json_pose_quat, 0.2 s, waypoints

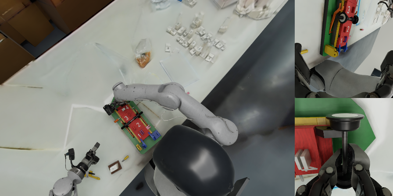R 567 -37 87, 16 19 -97, 98 -13 14, 8. L 408 244 242, 19 -78 -59, 15 -57 81, 119. Camera 209 44 1186, 20 -22 -95, -74 -68 0
{"right": {"position": [0.567, -0.037, 0.087], "rotation": [0.017, -0.741, -0.660, -0.126], "gripper": 0.008}, "left": {"position": [0.408, 0.244, 0.242], "rotation": [0.449, 0.885, 0.112, 0.053], "gripper": 0.119}}

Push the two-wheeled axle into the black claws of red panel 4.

{"right": {"position": [0.561, -0.036, 0.087], "rotation": [0.018, -0.741, -0.660, -0.126], "gripper": 0.000}, "left": {"rotation": [0.449, 0.885, 0.112, 0.052], "gripper": 0.120}}
